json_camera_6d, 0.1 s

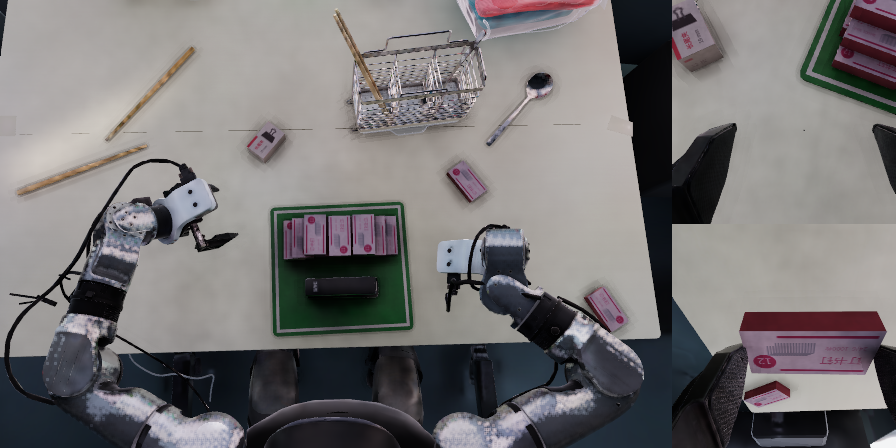R 261 67 782, 28 19 94, 7 -98 18, 67. L -181 -17 794, 63 -14 76, 42 89 -18, 78. Camera 863, 1 -21 -98
{"right": {"position": [0.261, 0.067, 0.782], "rotation": [-0.959, -0.015, 0.284, 0.067, -0.982, 0.176], "gripper": 0.067}, "left": {"position": [-0.181, -0.017, 0.794], "rotation": [0.651, -0.434, -0.623, 0.416, 0.890, -0.185], "gripper": 0.078}}

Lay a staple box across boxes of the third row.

{"right": {"position": [0.238, 0.069, 0.784], "rotation": [-0.958, -0.013, 0.287, 0.075, -0.976, 0.207], "gripper": 0.055}, "left": {"position": [-0.181, -0.017, 0.793], "rotation": [0.651, -0.433, -0.623, 0.416, 0.891, -0.185], "gripper": 0.079}}
